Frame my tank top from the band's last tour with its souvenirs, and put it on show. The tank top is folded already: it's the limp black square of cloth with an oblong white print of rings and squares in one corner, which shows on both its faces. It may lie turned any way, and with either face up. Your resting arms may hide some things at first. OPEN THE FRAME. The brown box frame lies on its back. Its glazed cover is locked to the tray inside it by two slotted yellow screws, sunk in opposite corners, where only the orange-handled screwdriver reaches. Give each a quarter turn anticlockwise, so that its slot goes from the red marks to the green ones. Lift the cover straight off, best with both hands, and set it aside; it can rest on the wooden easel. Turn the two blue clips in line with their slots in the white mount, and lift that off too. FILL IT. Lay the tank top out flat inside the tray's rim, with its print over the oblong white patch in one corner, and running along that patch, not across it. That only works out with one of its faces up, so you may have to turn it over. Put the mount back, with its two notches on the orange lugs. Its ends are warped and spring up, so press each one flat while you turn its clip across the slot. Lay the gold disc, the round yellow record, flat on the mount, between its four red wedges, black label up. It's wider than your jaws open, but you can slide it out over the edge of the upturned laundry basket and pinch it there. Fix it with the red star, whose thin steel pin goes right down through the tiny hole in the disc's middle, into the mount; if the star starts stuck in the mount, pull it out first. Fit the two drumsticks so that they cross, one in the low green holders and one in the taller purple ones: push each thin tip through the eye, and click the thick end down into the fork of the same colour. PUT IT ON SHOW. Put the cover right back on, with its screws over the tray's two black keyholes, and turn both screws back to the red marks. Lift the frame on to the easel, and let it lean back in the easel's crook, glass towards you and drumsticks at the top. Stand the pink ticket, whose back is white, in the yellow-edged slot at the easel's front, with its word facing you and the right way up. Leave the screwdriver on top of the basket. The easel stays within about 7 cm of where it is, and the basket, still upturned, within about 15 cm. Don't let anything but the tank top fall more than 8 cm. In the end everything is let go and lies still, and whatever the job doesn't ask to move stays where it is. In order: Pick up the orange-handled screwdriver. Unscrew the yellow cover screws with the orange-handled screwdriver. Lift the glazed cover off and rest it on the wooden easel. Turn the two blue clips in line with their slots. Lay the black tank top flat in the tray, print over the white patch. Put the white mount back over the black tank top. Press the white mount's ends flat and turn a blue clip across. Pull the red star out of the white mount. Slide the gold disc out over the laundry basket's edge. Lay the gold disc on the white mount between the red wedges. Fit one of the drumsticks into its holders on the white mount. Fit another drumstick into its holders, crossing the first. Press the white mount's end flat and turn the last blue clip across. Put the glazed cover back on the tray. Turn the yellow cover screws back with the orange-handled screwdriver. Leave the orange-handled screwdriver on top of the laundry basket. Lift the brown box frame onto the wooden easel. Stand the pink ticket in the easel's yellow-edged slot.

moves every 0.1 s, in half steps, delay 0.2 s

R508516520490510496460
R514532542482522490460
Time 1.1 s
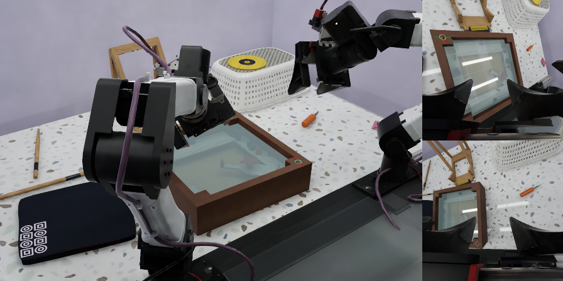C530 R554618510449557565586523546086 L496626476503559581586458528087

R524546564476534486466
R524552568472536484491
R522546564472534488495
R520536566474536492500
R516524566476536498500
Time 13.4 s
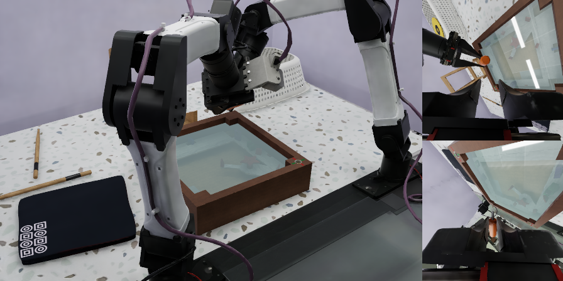C530 R507623497452571448580560508020 L504613485526579556499558418044

L524480504506550520500
L522478506506544518500
L518480506504532512500
L514484500502522506500
L512490498500516502500
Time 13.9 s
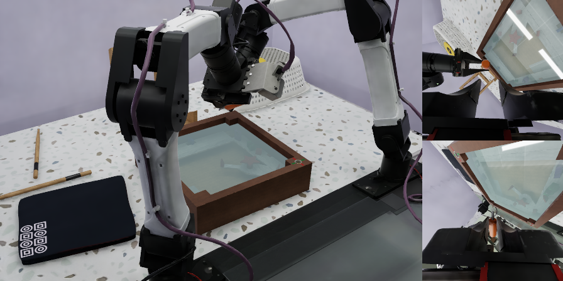C530 R507623497452571448580560508020 L506610487529580552471559425044

L510492496500510500500
L510492498500508498500
L510490498500506498500
L508490498
L506492500
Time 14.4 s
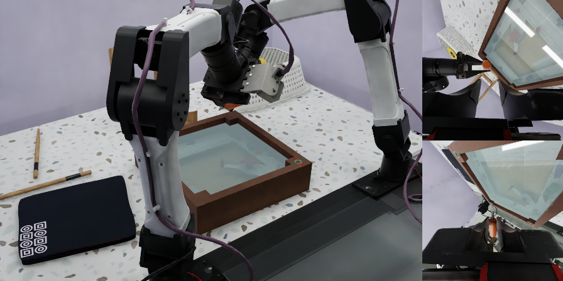C530 R507623497452571448580560508020 L507610487530581550466559427044

hold
hold
hold
hold
hold
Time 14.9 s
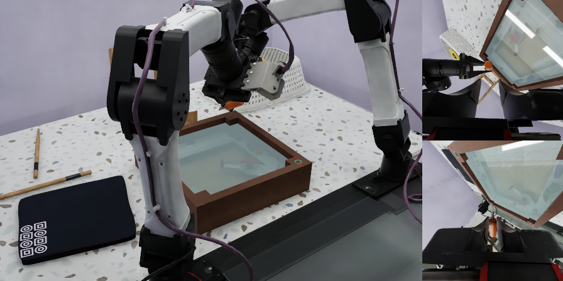C530 R508623497452571448580560508020 L508609487532581550465559427044

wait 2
L510514518504500500500
L522528536506502500500
L526540542506502500500
L526546540506502500500
L518548526504502500500
L514546518502500502500
L508534512
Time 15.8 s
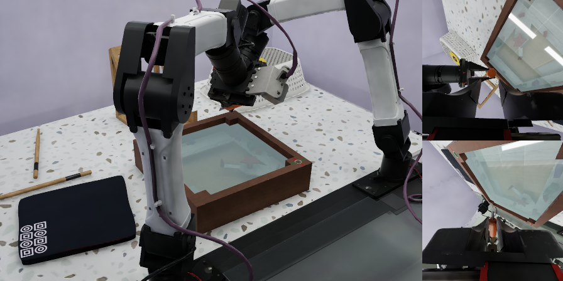C530 R508623497453571448580559508020 L511615492533580550464559428044

L506524508
L500516504
L498514500
L498516500
L498516498
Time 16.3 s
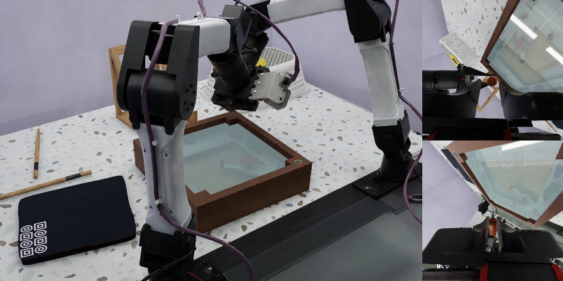C530 R508623497453571448580559508020 L513617493534580550463560429044

L496512498500498502460
L496506500500498502460
L496500502500498500470
L498496504502498500481
L498496504502500500481
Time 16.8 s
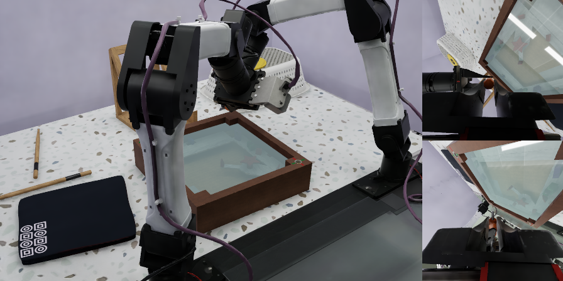C530 R508623497453571449580559508019 L513619493533581549463559428020

L498496504502500500481
L498496504
L498496504
L498496504
L498498504
R500498500500500500525 L498496504
R500498498500500500525 L498498502
R500498498500500500523
R498500500
L500502494
L500504494
